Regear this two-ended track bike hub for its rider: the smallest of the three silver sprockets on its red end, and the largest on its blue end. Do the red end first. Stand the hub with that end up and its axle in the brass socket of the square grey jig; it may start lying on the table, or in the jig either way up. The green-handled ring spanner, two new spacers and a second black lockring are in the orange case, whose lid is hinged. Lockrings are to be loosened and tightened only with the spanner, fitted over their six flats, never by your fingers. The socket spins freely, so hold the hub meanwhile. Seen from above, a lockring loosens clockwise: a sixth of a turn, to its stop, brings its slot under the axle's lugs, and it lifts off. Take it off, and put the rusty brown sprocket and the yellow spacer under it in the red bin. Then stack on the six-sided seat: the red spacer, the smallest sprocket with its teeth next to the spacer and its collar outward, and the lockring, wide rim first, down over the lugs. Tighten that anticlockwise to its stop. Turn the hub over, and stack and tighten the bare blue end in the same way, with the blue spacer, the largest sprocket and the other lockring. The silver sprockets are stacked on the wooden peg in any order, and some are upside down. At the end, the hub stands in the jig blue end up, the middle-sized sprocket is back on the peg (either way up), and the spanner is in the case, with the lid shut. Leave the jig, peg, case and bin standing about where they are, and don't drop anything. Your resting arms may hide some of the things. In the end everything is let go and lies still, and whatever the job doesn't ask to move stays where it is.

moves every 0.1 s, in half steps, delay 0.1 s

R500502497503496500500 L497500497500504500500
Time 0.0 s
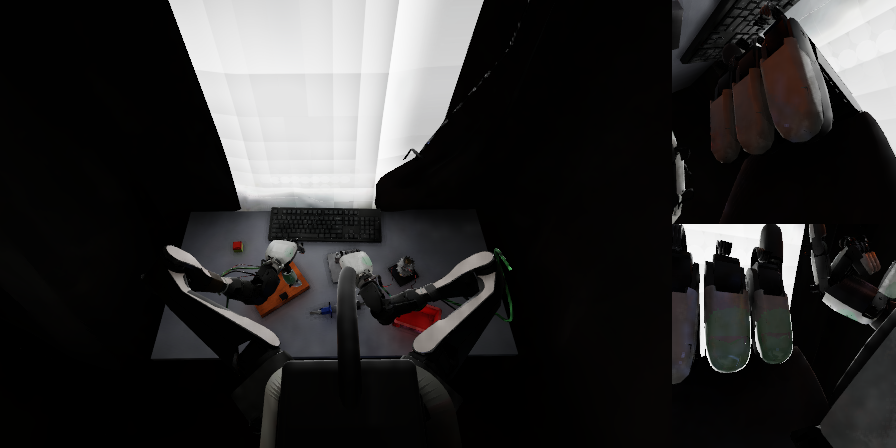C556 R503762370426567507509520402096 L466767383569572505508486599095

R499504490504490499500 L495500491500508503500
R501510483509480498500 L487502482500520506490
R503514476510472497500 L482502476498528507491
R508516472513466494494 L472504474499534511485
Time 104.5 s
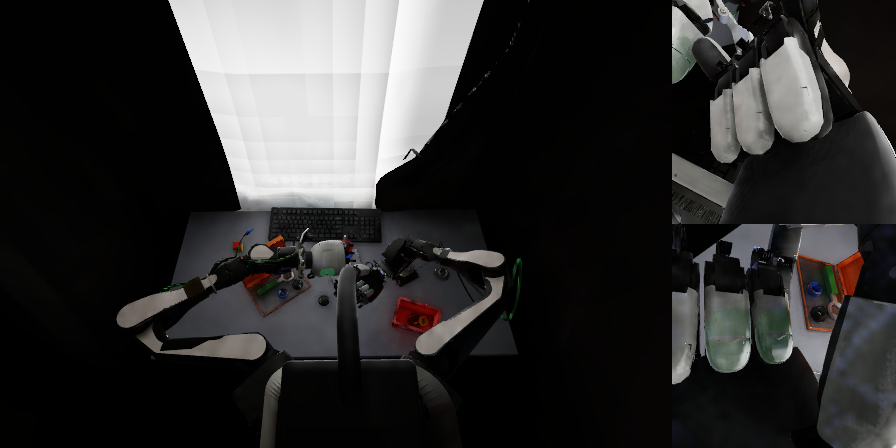C556 R503735352406466502529421554043 L500724360530595494595470499043

L490502464522532510500
L490504464522532510500
L490508464522532510500
L492510462520532512500
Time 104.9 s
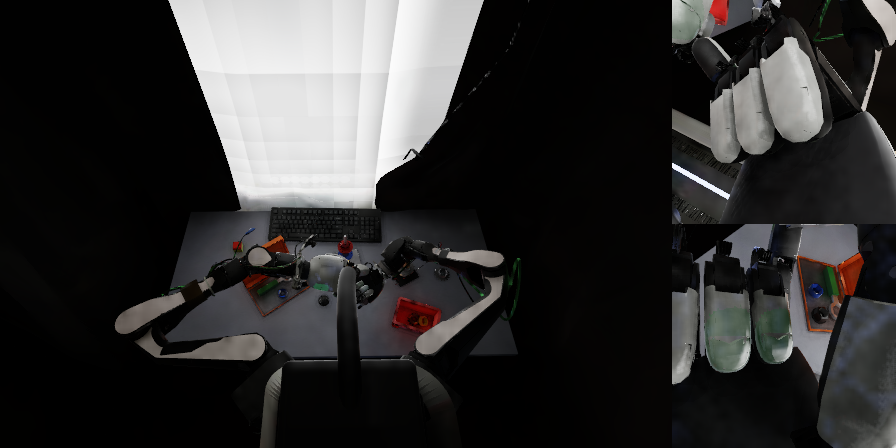C556 R502735352406466502529421554043 L499725353523597502594478475043

L493510464519530510500
L495510470518526509500
L496508477514520507500
L500510487510516505500
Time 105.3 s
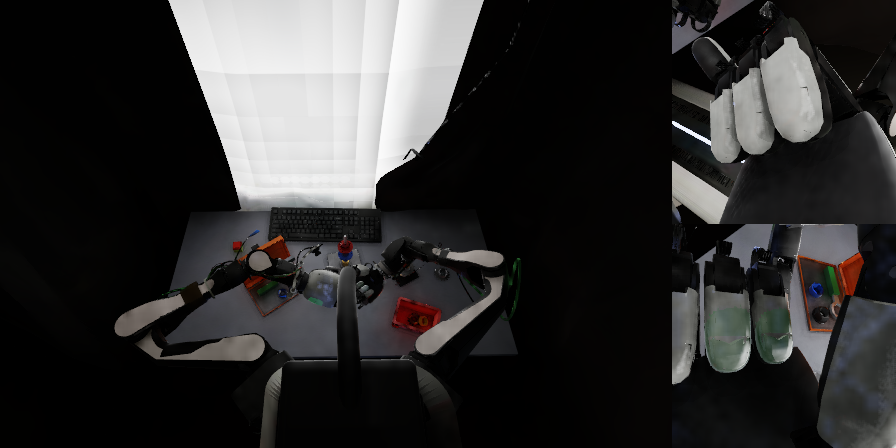C556 R502735352406466502529421554043 L497727347517598510589489455043

L503512495508512504500
L504514499505510503500
L505514503503508503500
L506512508
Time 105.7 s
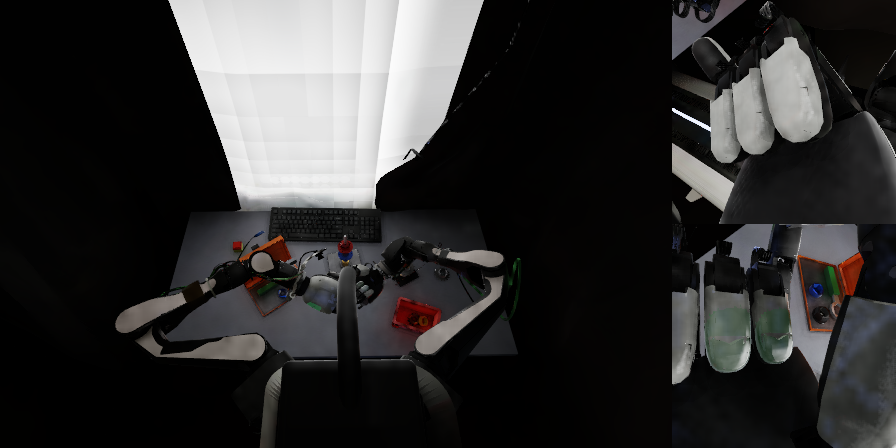C556 R502735352406466502529421554043 L498729346516598514585493448043

L506510508
L503504503
hold
hold
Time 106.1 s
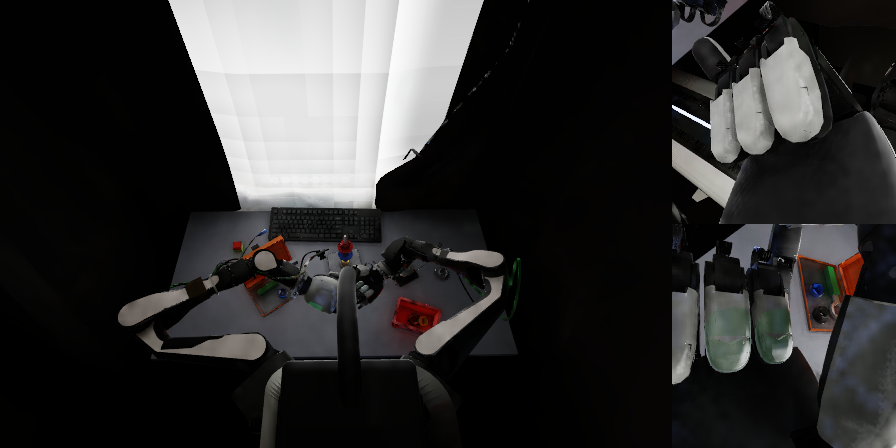C556 R502735352406466502529421554043 L498730346515598514584495447043

hold
L501500504
L502502506
L506506508
L509508511
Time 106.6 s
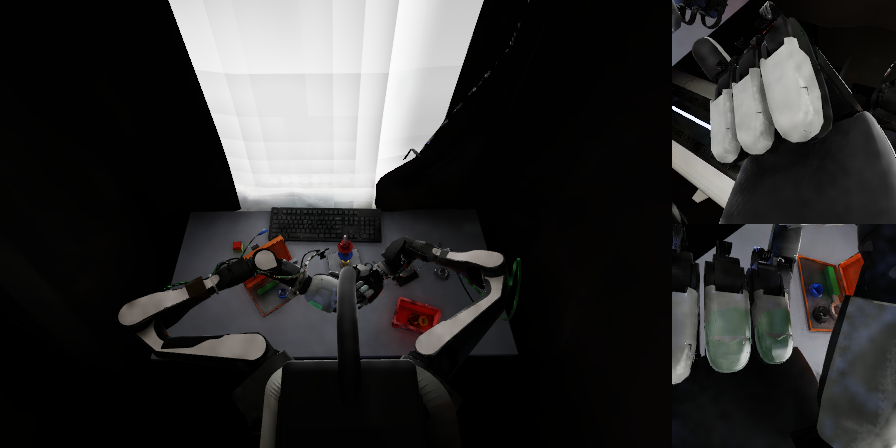C556 R502735352406466502529421554043 L499731347516598514584494447043

L506506508
L506506508
L506508508
L506510510
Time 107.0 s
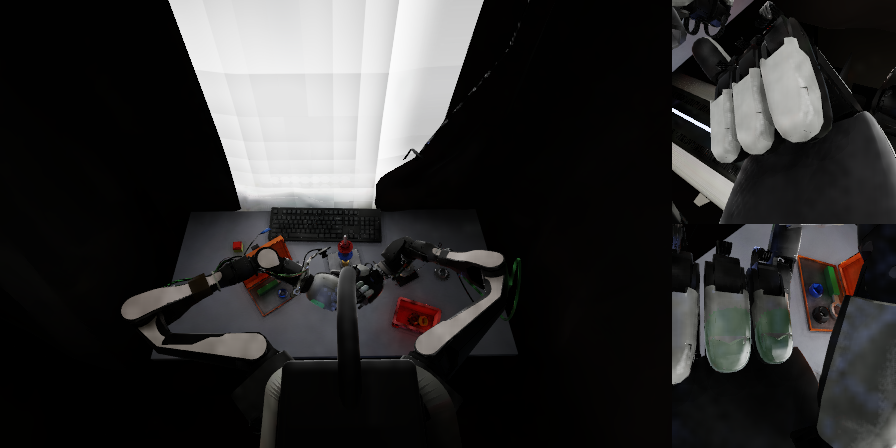C556 R502735352406466502529421554043 L500732349516598514584494447043

L505508506
L504506505
L504506505
L504504505500500500473
